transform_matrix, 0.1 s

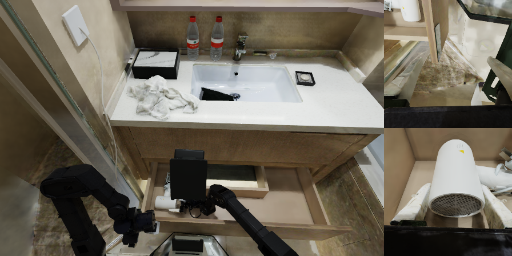R 290 124 71, 5 97 -26, 100 -4 1, 71. L 94 214 351, 13 0 -99, -99 0 -13, 101. Camera -67 -26 1205, 64 4 -77, 4 -100 -1
right matrix: -0.001 0.999 0.045 0.290 0.257 -0.043 0.965 0.124 0.966 0.013 -0.257 0.071; gripper: 0.071
left matrix: -0.001 -0.991 0.131 0.094 -1.000 0.001 0.001 0.214 -0.001 -0.131 -0.991 0.351; gripper: 0.101

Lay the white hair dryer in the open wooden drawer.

right matrix: 0.012 0.999 0.042 0.289 0.258 -0.044 0.965 0.124 0.966 0.000 -0.259 0.070; gripper: 0.101
left matrix: -0.001 -0.992 0.129 0.094 -1.000 0.001 0.001 0.214 -0.001 -0.129 -0.992 0.351
